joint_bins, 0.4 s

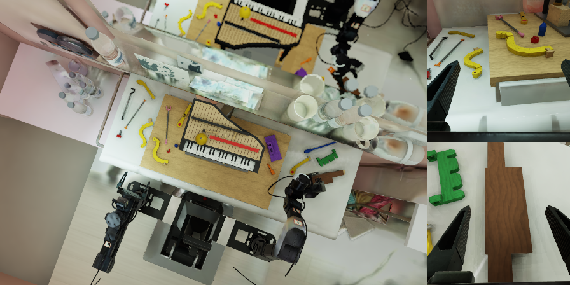R joints -1 108 -50 -14 -44 38, 399 -448 55, 49 -71 -50, -83 -56 -1, 73. L joints 1 1 -1 -3 -3 2, 122 325 125, 100 -5 2, -5 -100 -1, 101. Camera 329 46 1296, 6 2 -100, 36 -93 0

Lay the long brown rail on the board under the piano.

118 140 132 106 138 116 185 128 128 128 128 128 128 255
